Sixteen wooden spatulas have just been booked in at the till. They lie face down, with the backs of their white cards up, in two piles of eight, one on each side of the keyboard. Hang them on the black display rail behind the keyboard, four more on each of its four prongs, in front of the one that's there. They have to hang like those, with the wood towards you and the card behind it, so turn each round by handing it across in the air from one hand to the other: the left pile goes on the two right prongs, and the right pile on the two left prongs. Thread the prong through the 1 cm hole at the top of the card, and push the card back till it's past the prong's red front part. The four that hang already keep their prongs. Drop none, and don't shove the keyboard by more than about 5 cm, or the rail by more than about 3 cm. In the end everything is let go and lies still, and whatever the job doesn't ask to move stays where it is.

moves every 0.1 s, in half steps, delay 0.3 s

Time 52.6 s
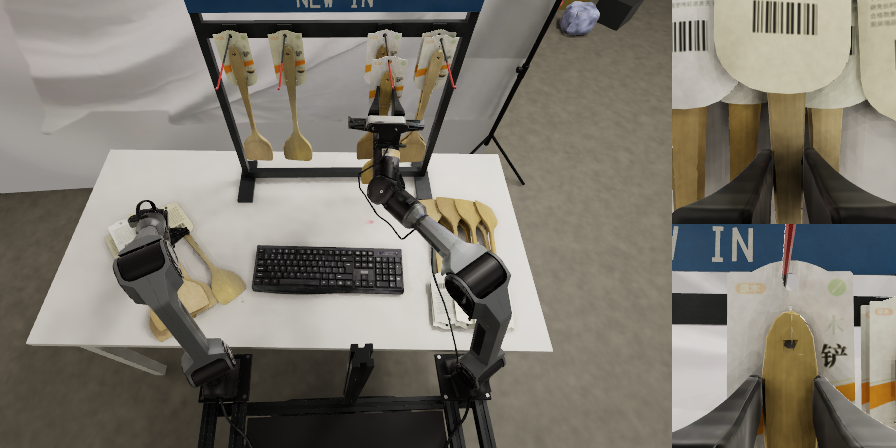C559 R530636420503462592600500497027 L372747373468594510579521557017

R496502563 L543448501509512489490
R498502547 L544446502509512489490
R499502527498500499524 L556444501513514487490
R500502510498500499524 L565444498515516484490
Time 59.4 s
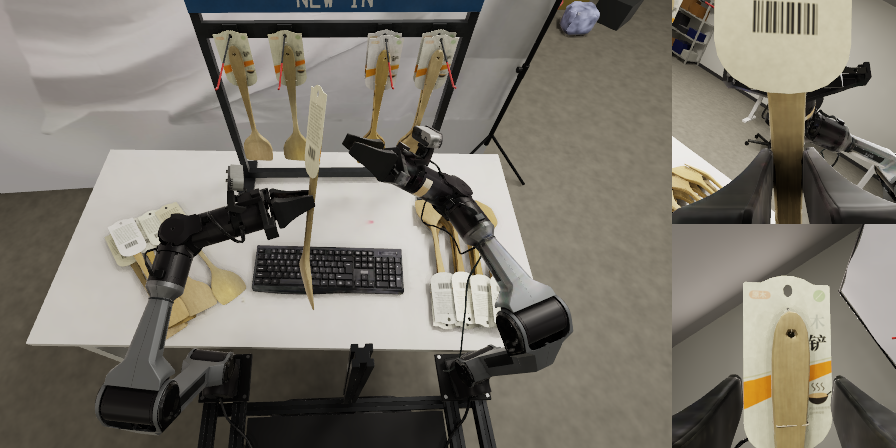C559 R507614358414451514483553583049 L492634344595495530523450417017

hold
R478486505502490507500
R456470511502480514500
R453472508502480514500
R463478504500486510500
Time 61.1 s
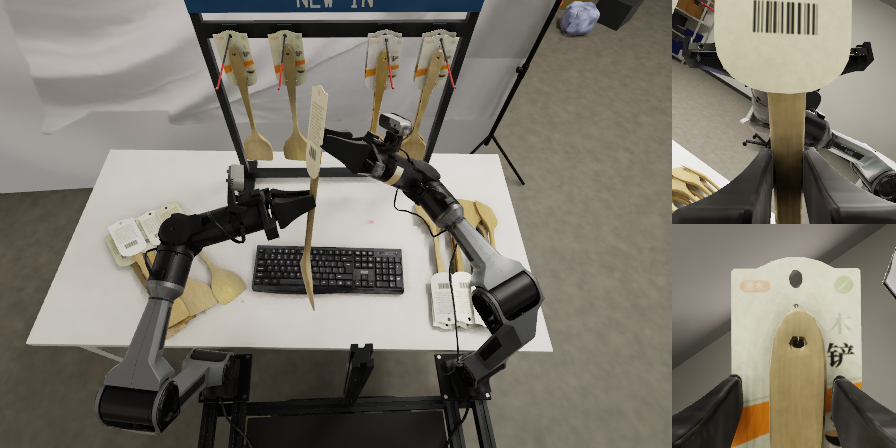C559 R495609357417444498467547581049 L492633343596495529523450416017

R503496510499504502460
R501498508499502502465
R502498504500502503473
R502498504500502503473
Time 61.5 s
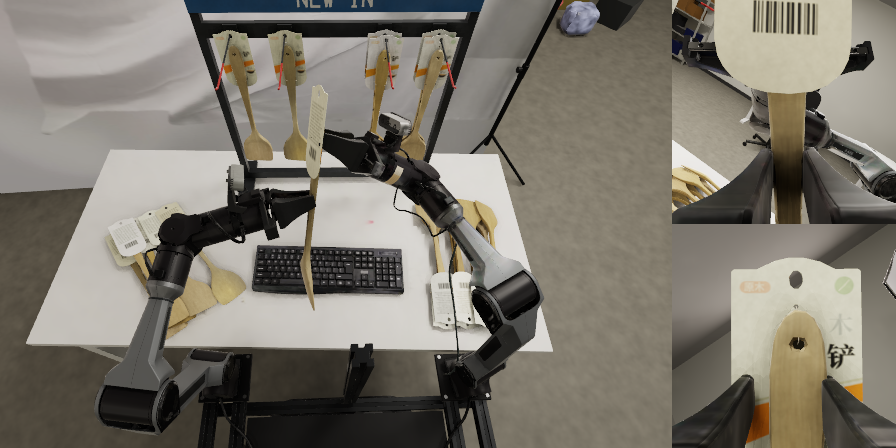C559 R494609358417444499467547581032 L492633343596495529522450416017

R503498502500502503473
hold
hold
hold
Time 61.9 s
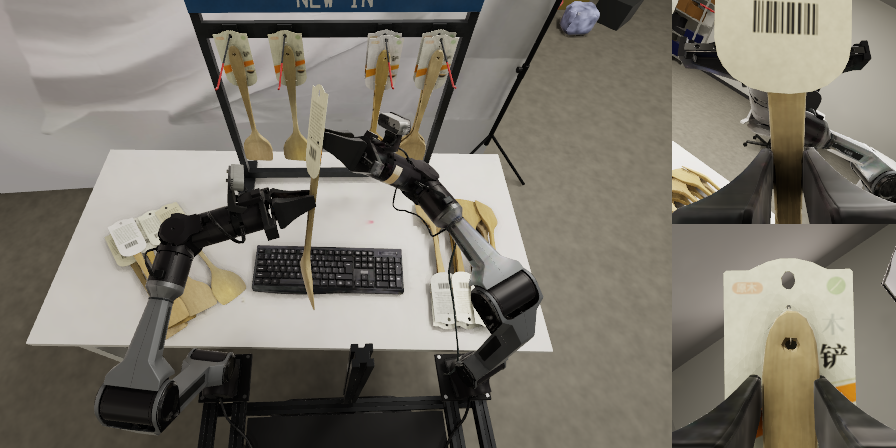C559 R494609358417444499467548581027 L492633343596494529523451416017

hold
L500502500498500499540
L500502500498500499540
L500502500500500500540
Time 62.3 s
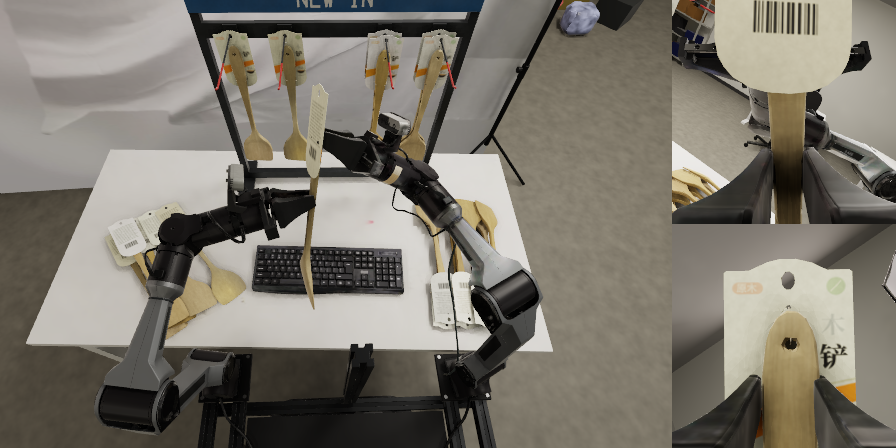C559 R494609358418443499467547582027 L492633343595494529523451416017

L500502500500500500540
L500502500500500500540
L500502500500500500525
L500502500500500500508
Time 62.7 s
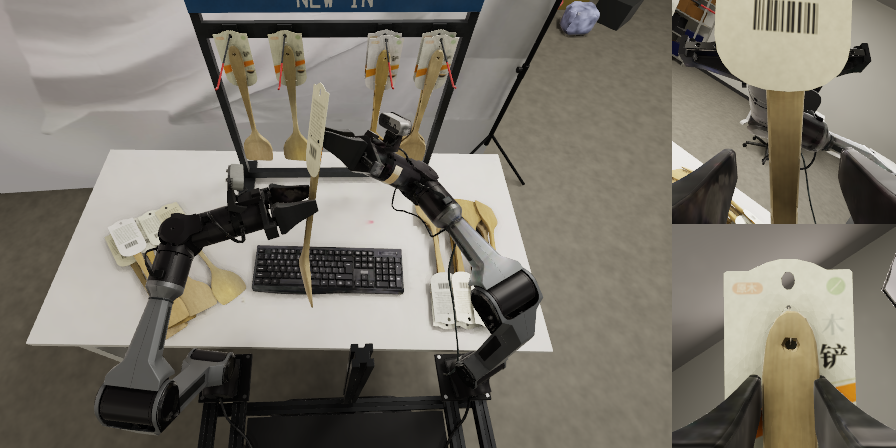C559 R494609358418443499467546582027 L492633343595494529523450416067

hold
hold
hold
hold
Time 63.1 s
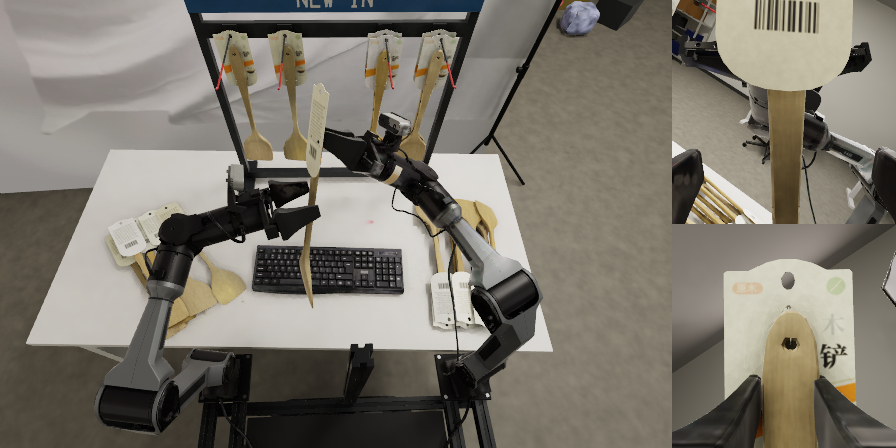C559 R494609358418443500467547582027 L492633343595494529523450417099

hold
R513510510501514496490 L477512513496488505500
R525520520501528493490 L454526525491476508500
R531526525505538491490 L440542540486470512500
R532524521509542492490 L441556548482470513500
R524516514509534495490 L456550539484478513500
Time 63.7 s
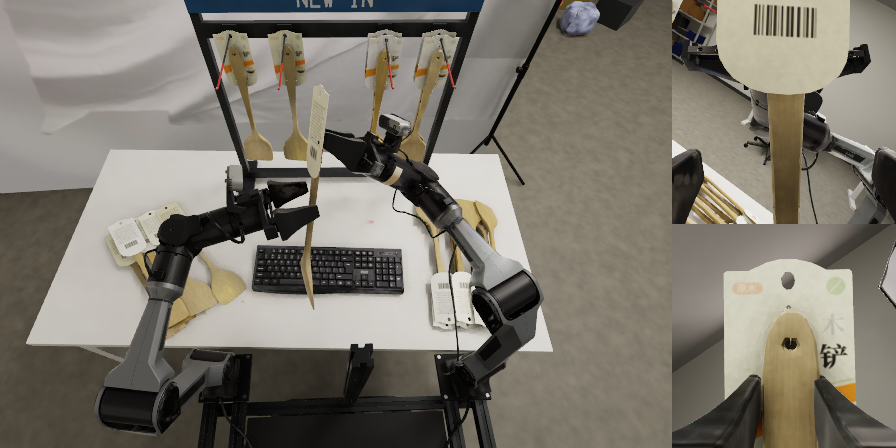C559 R495610359417444502470549582027 L491633344595495532525450417099

R528514512509532495490 L456552536483478515500
R530518514509534495490 L452554538483476515500
R530516511509530495490 L455548534484478513500
R531518512511532496490 L451552535483478515500
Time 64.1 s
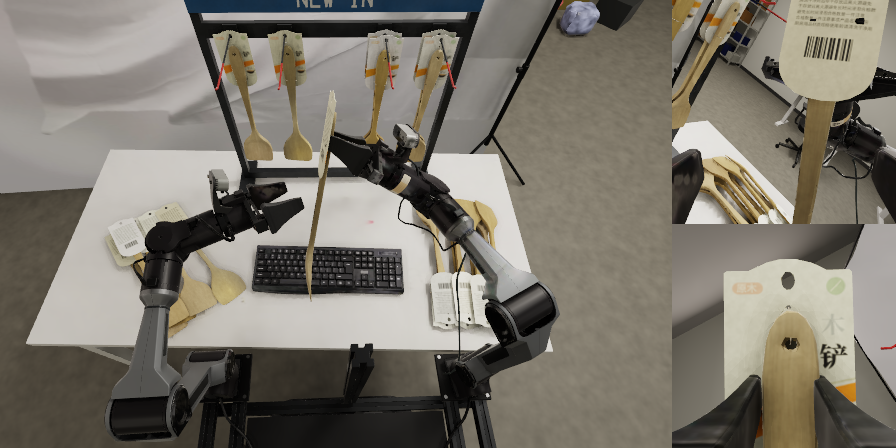C559 R499616363416450518490548587027 L482640350589503546540445427099

R536520513512536494490 L445554538482476516500
R533516511511532496490 L447550535483478515500
R536518513509532495490 L443552536482478513500
R538520513509534495490 L436556539480476515500
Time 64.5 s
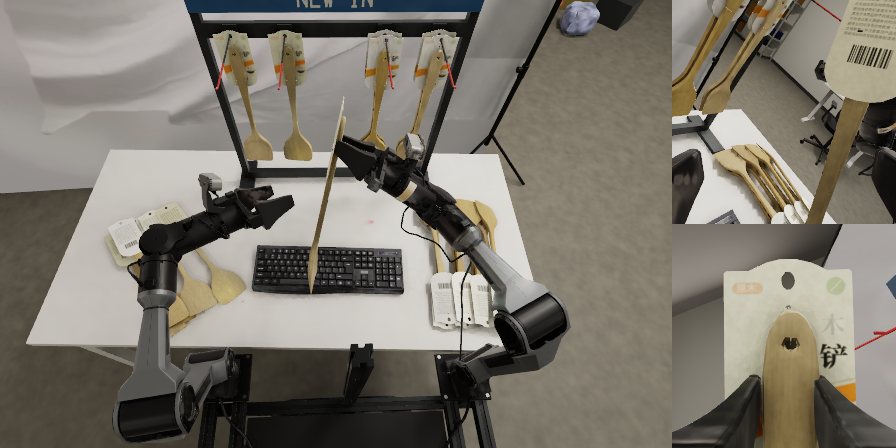C559 R503621365417453531508545589027 L475647355583513555551442437099

R535516510509530495490 L441552535482480513500
R538516513509532495490 L437554534479478514500
R543516514509534495490 L430556536478478515500
R540512511509532495490 L437548531479480514500
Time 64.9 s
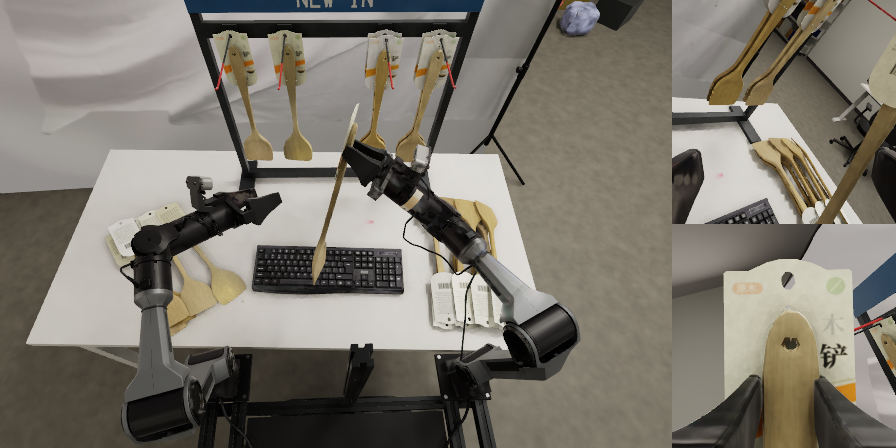C559 R507626367421455542523541588027 L467653359575521562561442446099

R543510514509532495490 L431544529480480515500
R544510515509534495490 L426542528480478515500
R541506512509530495490 L430538526483480515500
R543504514508532493490 L426538525480480515500
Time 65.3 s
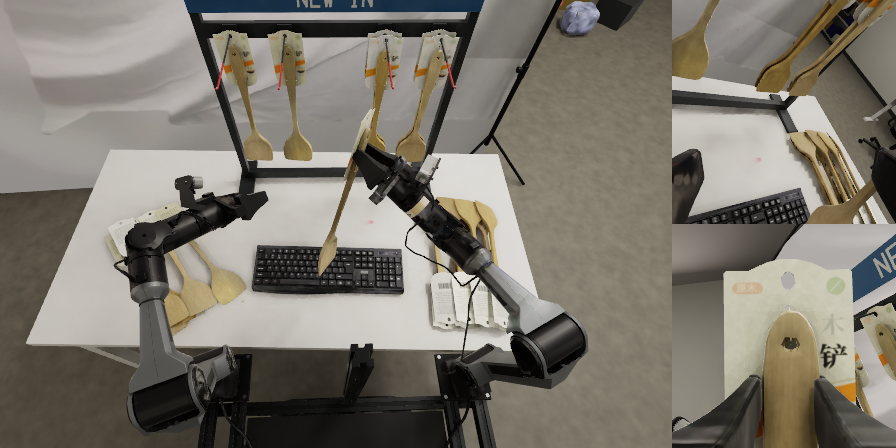C559 R514631370428458555543536583027 L457662365565535568571441462099

R544502515508532493490 L419538525479480517500
R540500514508530493490 L424534521480480515500
R542498515508532493490 L423536520480482515500
R544496515506534492490 L418536519478480515500
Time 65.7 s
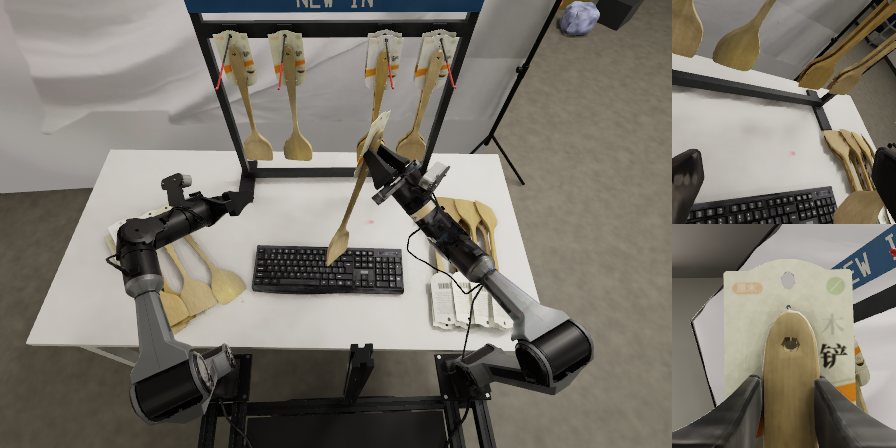C559 R521634374437460566558532575027 L446667368554545571579443476099

R541494512506530492490 L422534517479482514500
R541492512506530492490 L418534516478482515500
R543492514507532491490 L415534517478480515500
R540490511507530491490 L419532515479482514500
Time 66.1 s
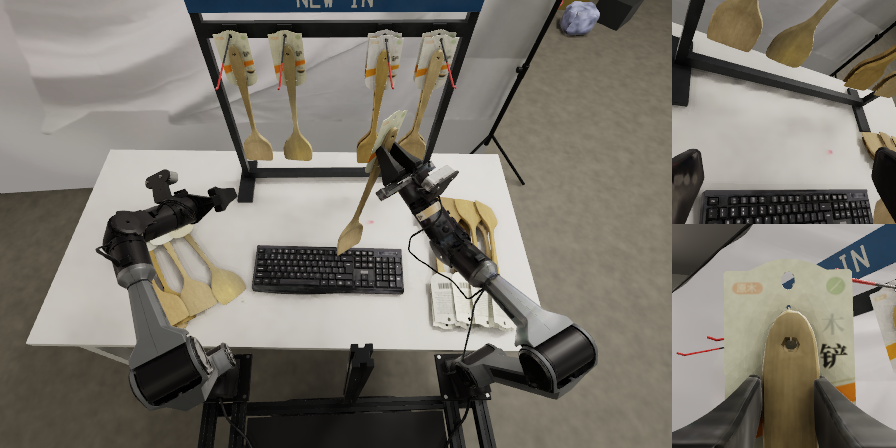C559 R528636377448462576572527563027 L434673371543556570585448490099

R543488514507530488490 L416534515479480514500
R544486512507532488490 L412534514478480515500
R543484511509530489490 L418532514479480514500
R547480512509532489490 L413534513479480514500
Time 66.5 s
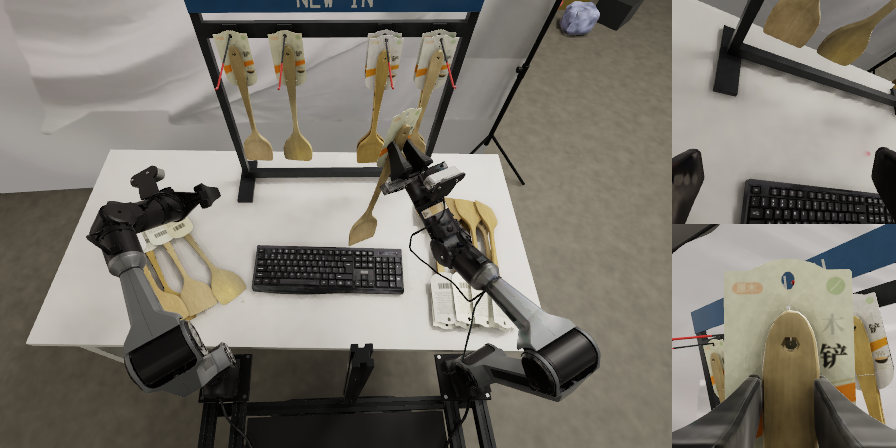C559 R534637380459463584583522551027 L422678374533566567588453503099

R550476511510532487490 L410536513478478515500
R545474508510530487490 L416532512479480514500
R548470507512530489490 L413534513479478514500
R555468508512534489490 L408536513479478517500
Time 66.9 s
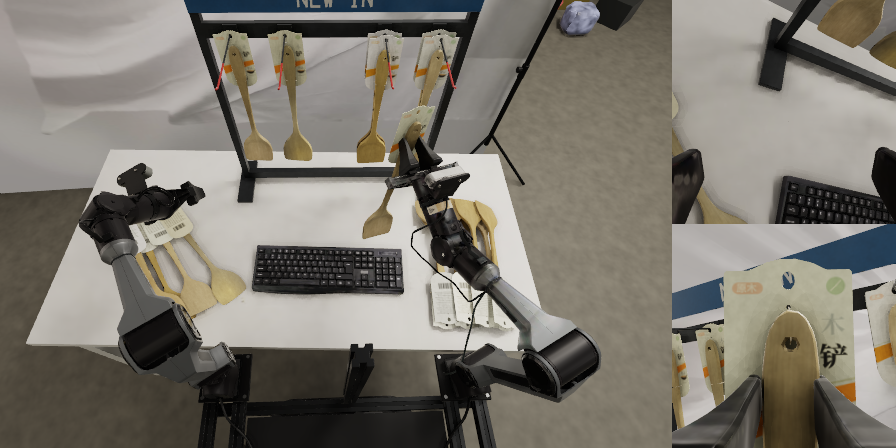C559 R541638383470466589592516537027 L411683376522575562590460516099

R555466508513532490490 L414534511480478515500
R561466510513534490490 L412536511481478518500
R563468514513536490490 L408536513481476518500
R558472513510534490490 L412534514483478518500
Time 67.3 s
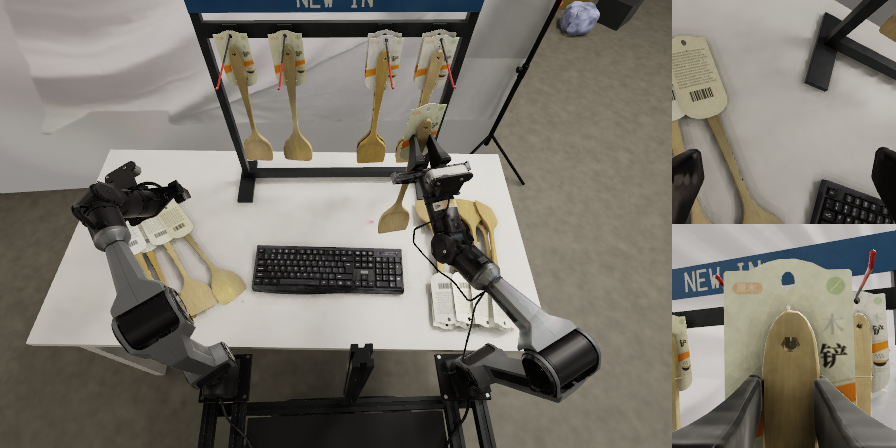C559 R547638386481467593597507523027 L399689378511583554590468530099

R545478518509528492490 L410536513483478518500
R531484519507520495490 L413534513483478518500
R521484519507514498490 L416532512483478518500
R514484514507510498490 L437520509489484514500
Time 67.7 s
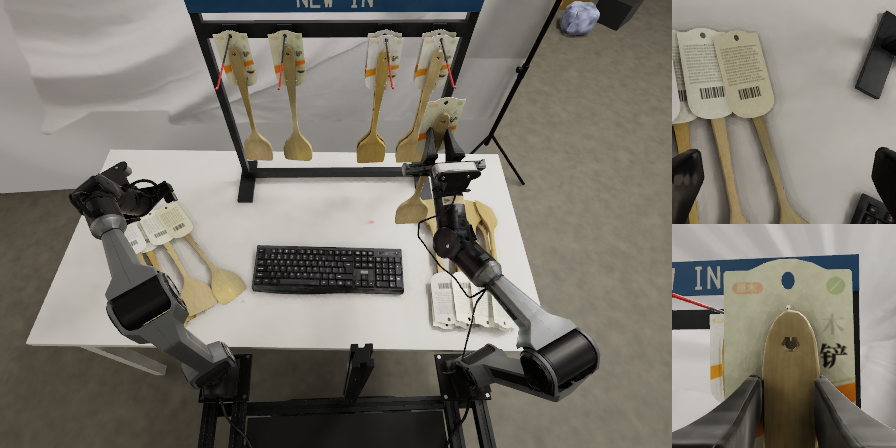C559 R555636387493465593600502508027 L389694379502589546589477540099

R511482512507508498490 L445516508490488513500
R511482509507506498490 L451514507493490512500
R511482509507506498490 L451514507493488512500
R509484507506506499490 L458514505493490509500
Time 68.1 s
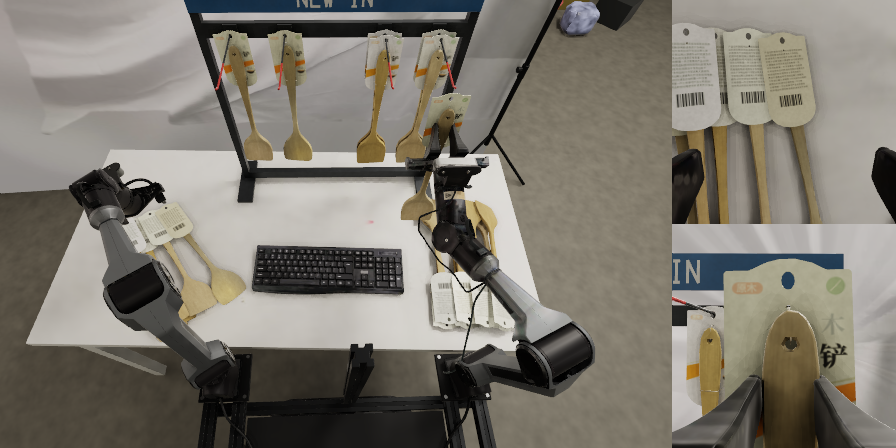C559 R558636391499465594600500501027 L378700381491593537585488551099

R505484507507504498490 L462510506495492509500
R505484507507504498490 L465508505495492509500
R505484507506504499490 L466508504495492509500
R503484505507504498490 L466506504495494509500
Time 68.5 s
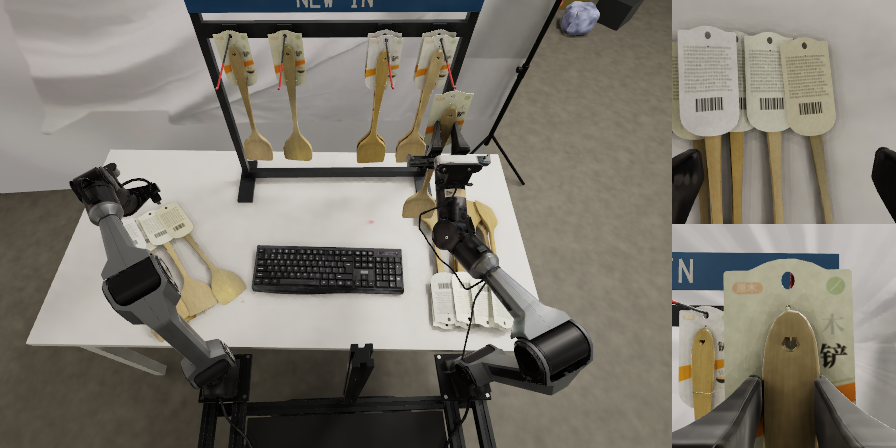C559 R559636392500465594600500500027 L373703382487594533583492555099

R503482505507504498490 L469506504495494509500
R505484504507504498490 L475504503497494508500
R503484502507504498490 L479502501498496506500
R503484502507504498490 L483498502
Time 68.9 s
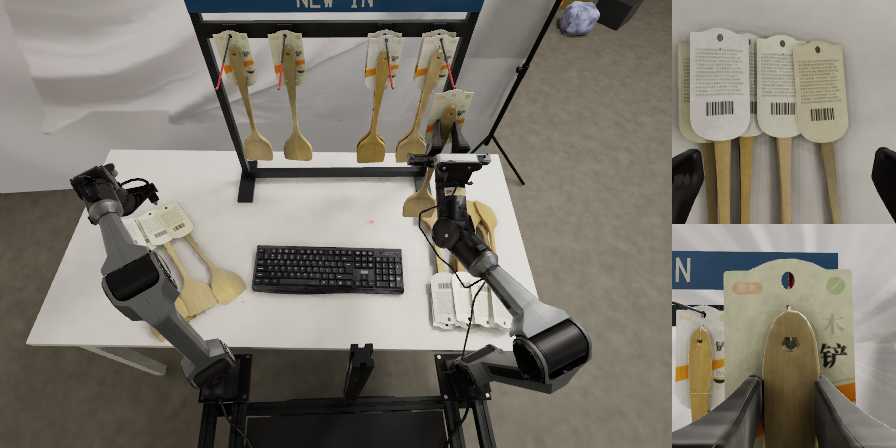C559 R560636393501465594600500499027 L370705383484594530582496558099

R504482501507504498490 L484498500
R503486500506504499490 L486498502
R501490498 L487498500
R500494500 L489498501
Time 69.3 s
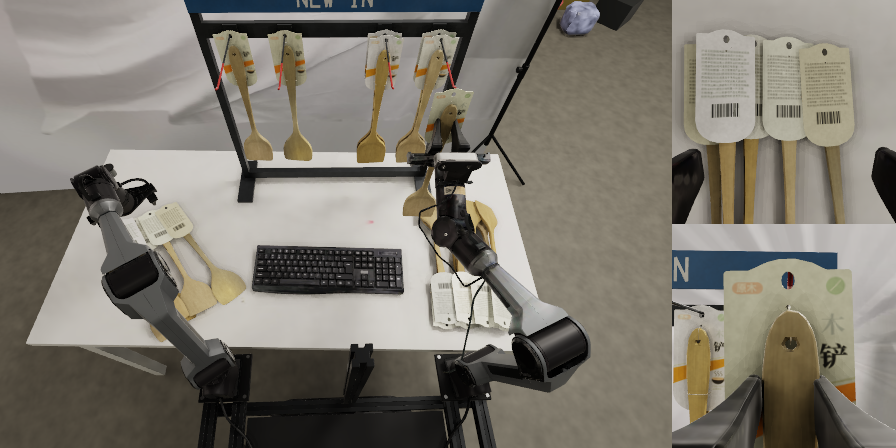C559 R560635393501464593600500499027 L369706383483594529581497559099

L492498501
L494498501
hold
hold
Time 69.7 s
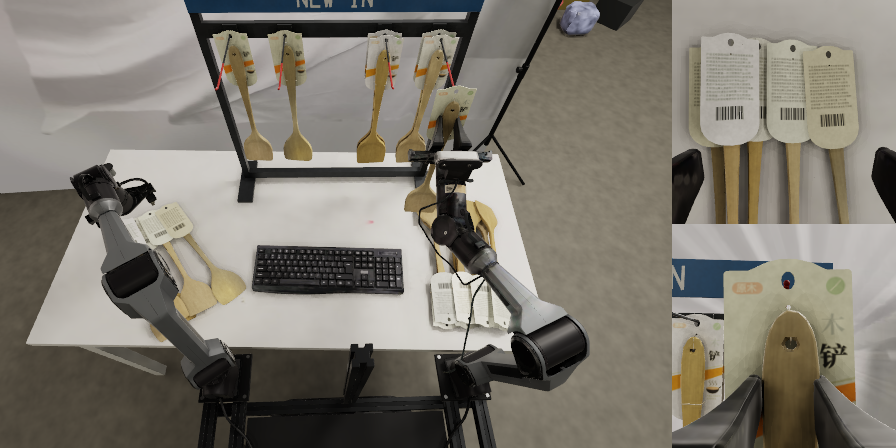C559 R560633393503462593600499497027 L367705383481594529581498559099

hold
R500504503 L493520479496498502460
R499504507 L486540456490498503460
R499504507 L484546449489498501460
R499500507 L484550444490498503479
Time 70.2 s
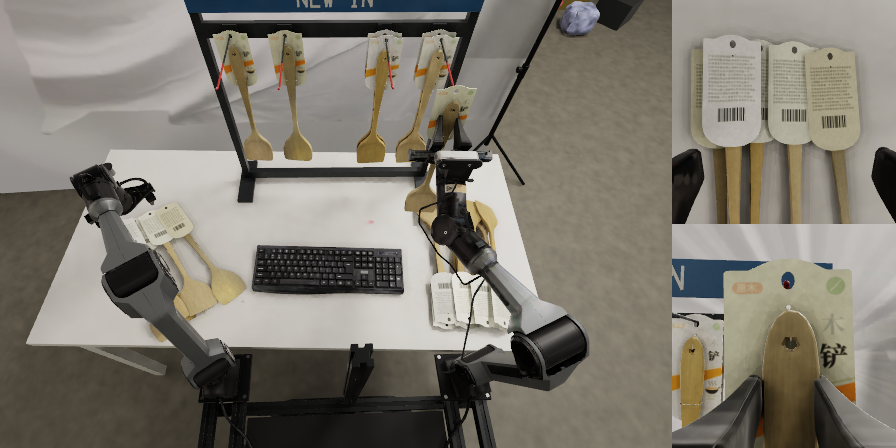C559 R560633393503462593600499497027 L367706383481594528581499559092

R499500504 L485552445491498505492
R499498504 L486548453493500505500
R501498506 L486554456492500504500
R501500506 L487562459495500503500
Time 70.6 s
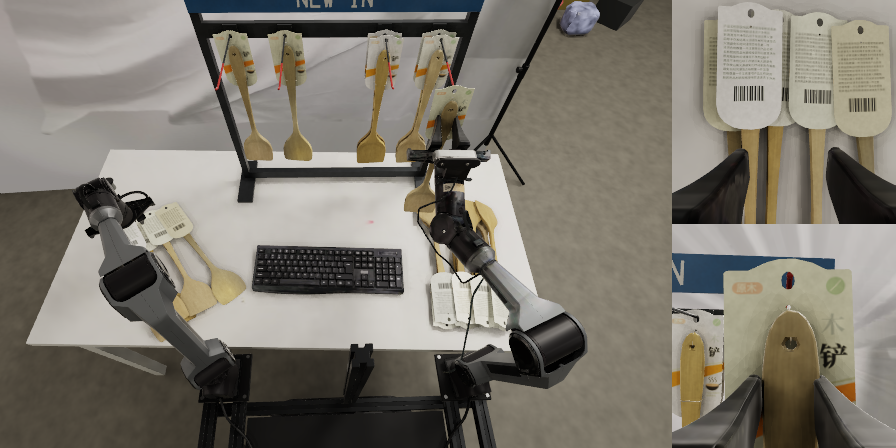C559 R560634394503463593600499497027 L365714375480596522579502561045

R501500506 L490556464495500503500
R501502506498500499490 L492564471
R501502508 L493564479
R501504508 L494566482496502502500
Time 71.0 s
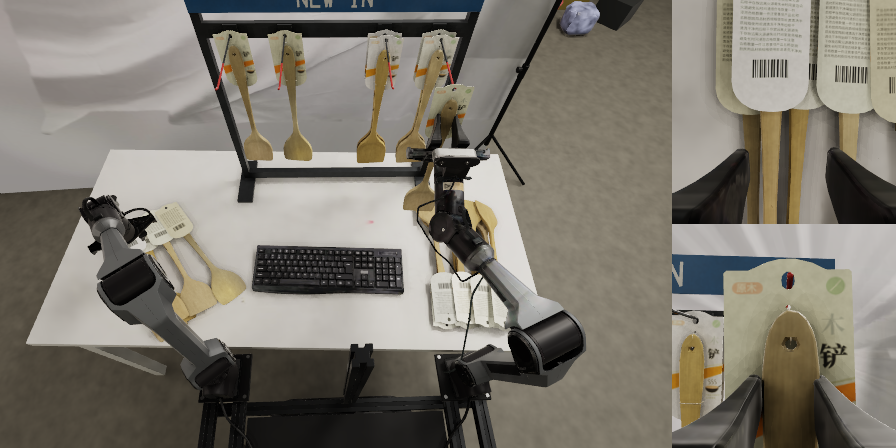C559 R560634395503463593600500497027 L363724368479596517579506561045

R501504506 L496548486
R499506507 L499542489
R500506510 L500538490
R500506510498500499490 L500538490
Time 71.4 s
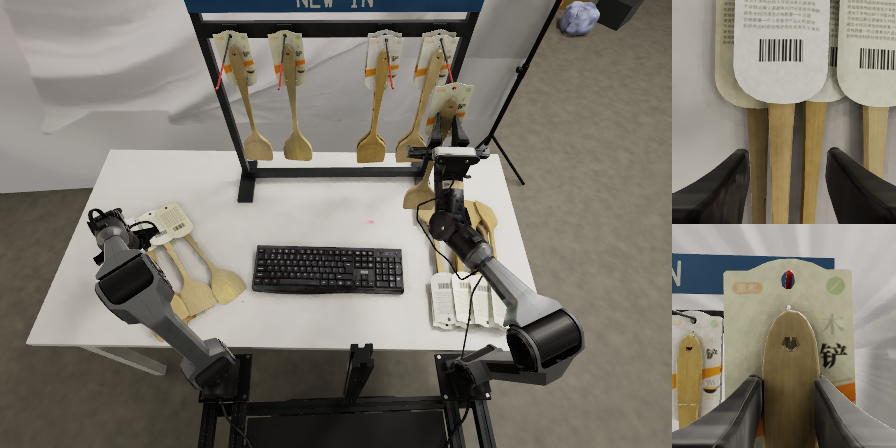C559 R560634396503463593600500496027 L362733365477596516579508561045

R499504507 L500536490
R499504507 L500530490
R501502506 L502524491
R500502510 L502522491
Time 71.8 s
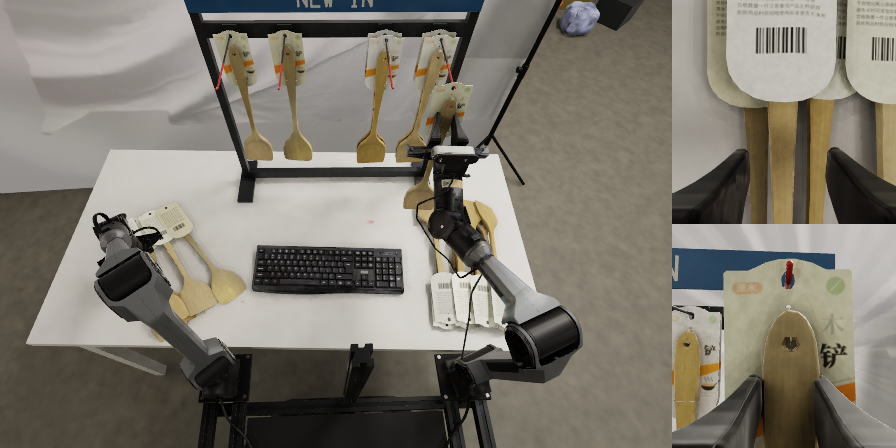C559 R560635397504463593600499496027 L362739365477596516579509560045

R500500513498502499490 L502522491
R499500517 L502524491
R500500516 L502524491
R501502511 L502518491
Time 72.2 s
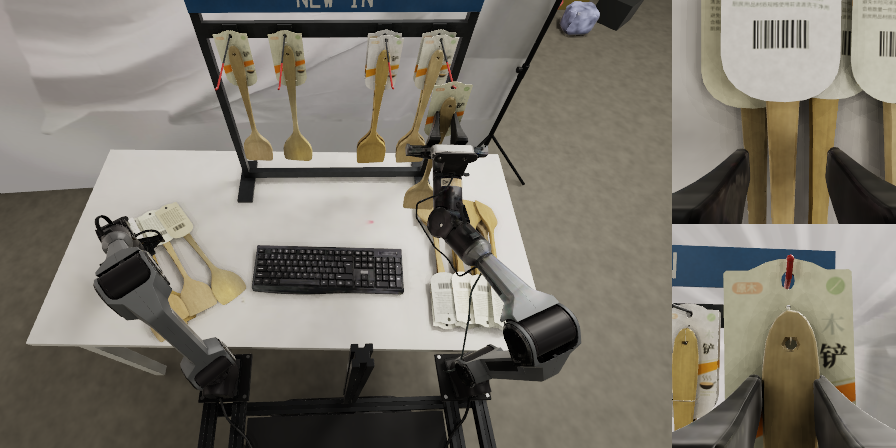C559 R560635398504463593600499496027 L361741364477596516579509560045

R502504507 L503514492
R500504503 L503510492
R500504503 L505508491
L505508491
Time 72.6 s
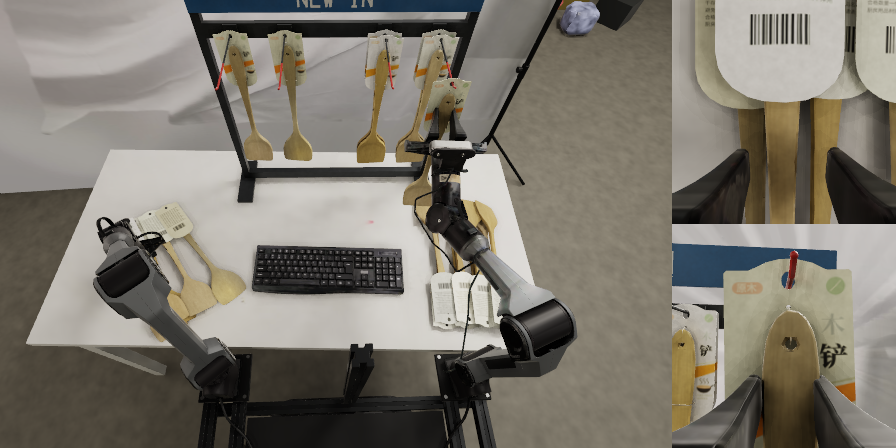C559 R560635400505463593600499495027 L361744364477596516579509560045

L505508491
L503506492
L501502496
hold
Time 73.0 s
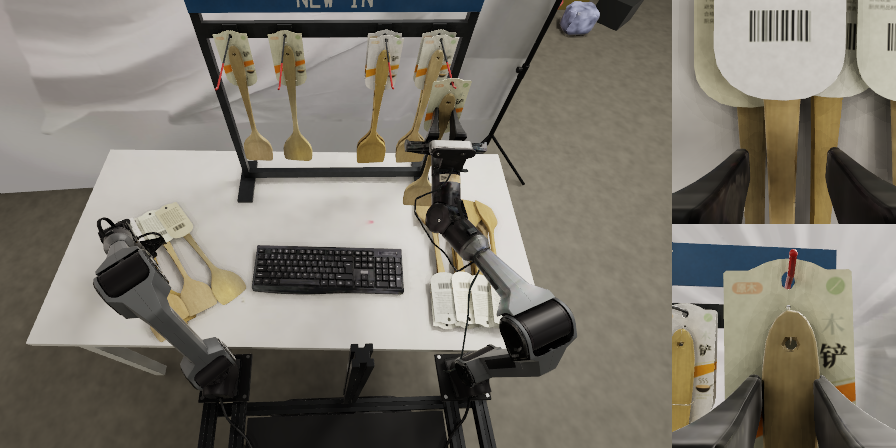C559 R560635401505463593600499495027 L362744364477596516579509560045

hold
hold
hold
R499498530503498500490 L498500499500500500460
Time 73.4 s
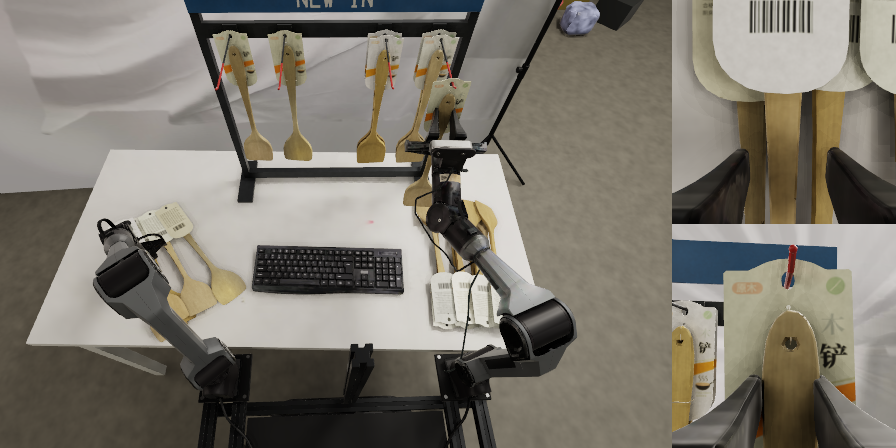C559 R560635401504464593600499495027 L362745363477596515579509560045

R500496558 L497500498500500500460
R500498567502496501490 L495498496500500500471
R497500574500494500490 L497500498500500500484
R499498578502492501490 L497500498500500500484
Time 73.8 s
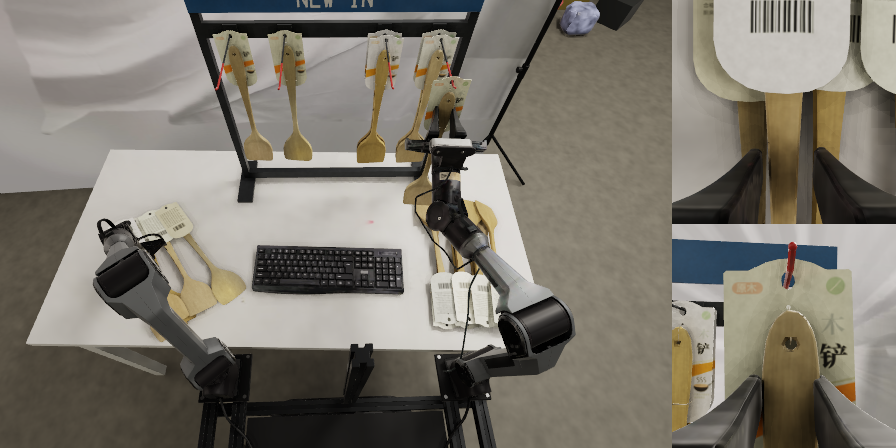C559 R560635403504463593600499495027 L362745363477596515579509561023

R498496573503494500490 L498500499500500500484
R498498573 L500496500
R497498577502496501490 L500494500
R498498567 L500494500
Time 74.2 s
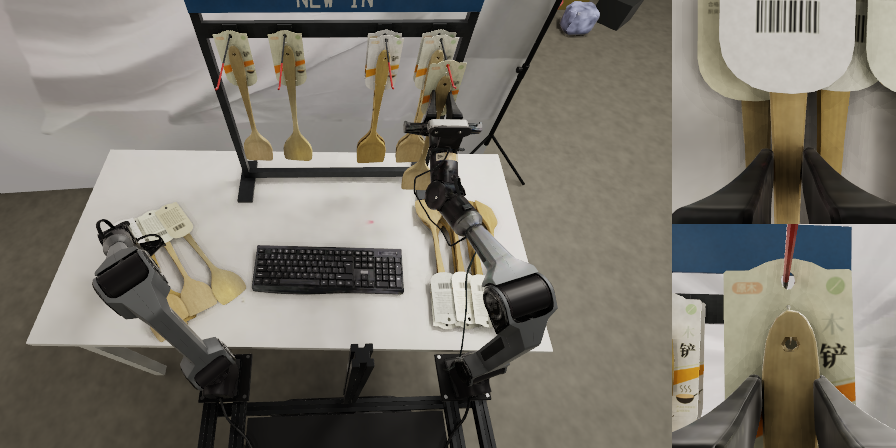C559 R560636417502463593600499497027 L361745363477596515579509561017

R499500550 L519472502505506497490
R499498537 L540448504511510493490
R499498524 L540448504511510493490
R500500513500498500523 L555448505513512490490
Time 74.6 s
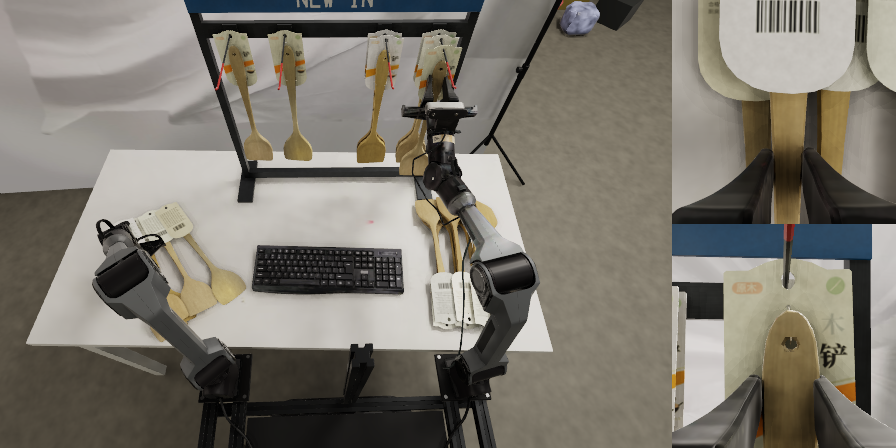C559 R560636429501462593600500499027 L361745363477596515579509561017

R500500503500498500523 L567448505514516488490
R500500500500498500519 L574448503516518487490
L579446504517518485490
R498502499 L585446506520520485490
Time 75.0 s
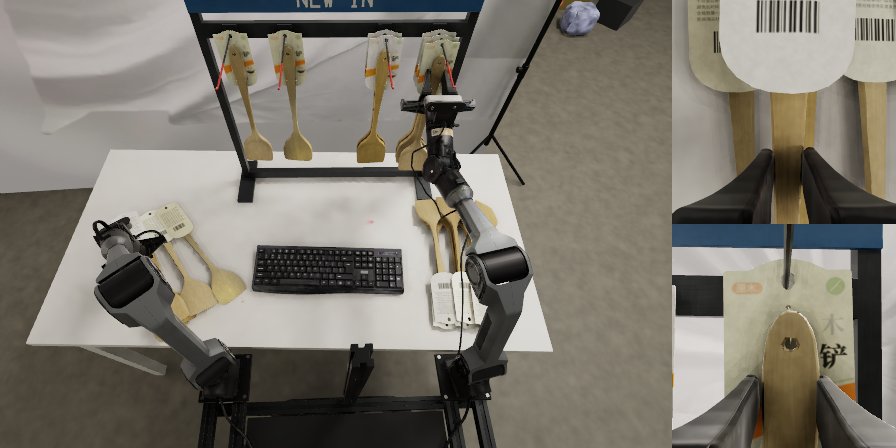C559 R560636433500462593600500499038 L367737363481596522582503557017

L585450506518520487490
R498502470 L588450509521520486490
R496504441 L591448508521520486490
R497500423 L586450507521520486490
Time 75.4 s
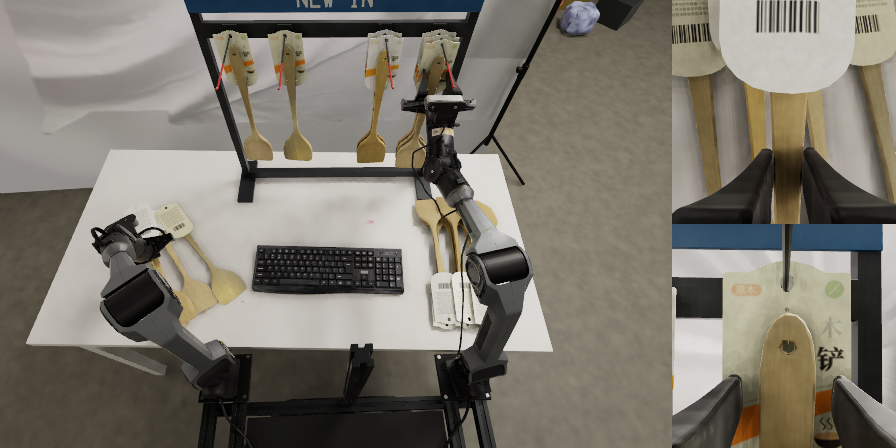C559 R560635433500462593600500500049 L378729362489594532587493549017

R490490416502490507500 L589448507522520485490
R482486417501480511500 L590448505522522485490
R477488423500476513500 L587450506522520485490
R470492432497472513500 L589448507524522486490
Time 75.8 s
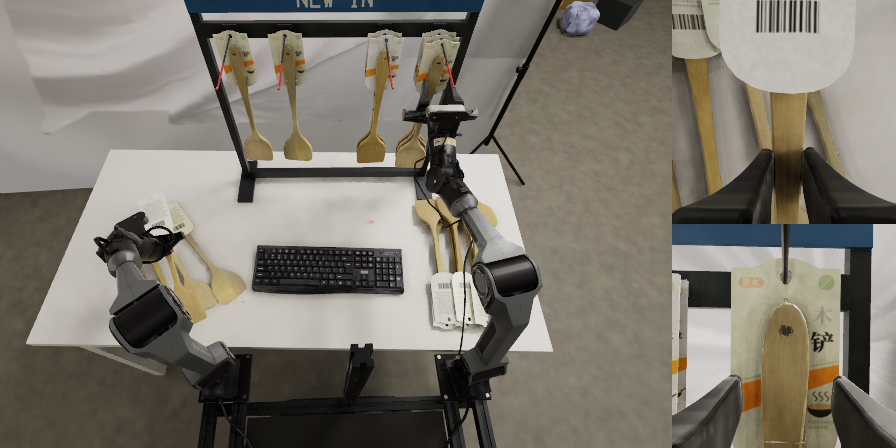C559 R561638425499465594600499501049 L390722363498590543590483540017

R465498444496470515500 L590446505525522484490
R463502453493470515500 L587446506524522486490
R461502456492470514500 L589446504524522486490
R458500454492468514500 L590444503525522484490
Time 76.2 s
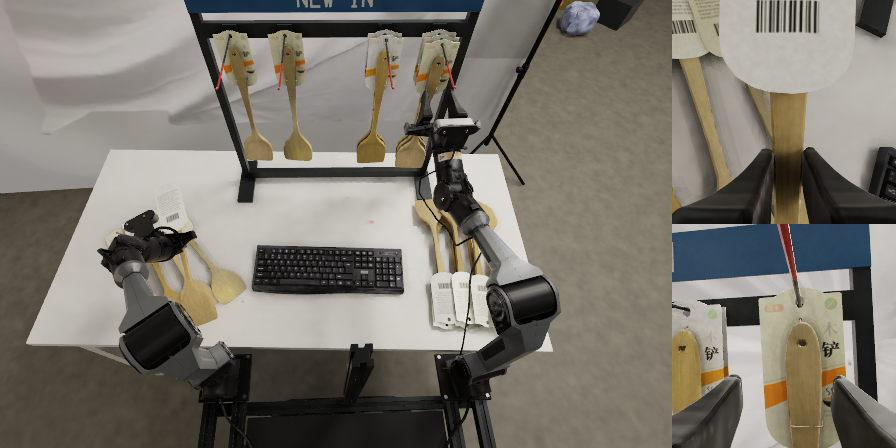C559 R558636414490465593599507513049 L401714363508585553592473529017

R458500456493470512500 L586446502524522486490
R454498455494470513500 L587442500524522483490
R449498455494468513500 L590440500524524483490
R451498456493470512500 L587442500524522483490
